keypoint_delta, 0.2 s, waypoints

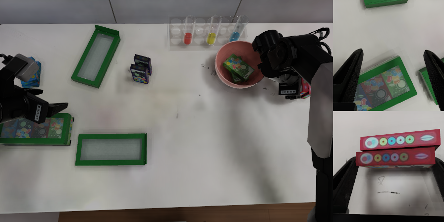R 394 591 285, 73 67 13, -7 27 -96, 88. L -291 508 196, 27 83 48, 89 -3 -45, 78. Camera 622, 0 95 31, 100 0 0

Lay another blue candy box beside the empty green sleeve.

R500500500500502495500499505 L476494535455502546455498482
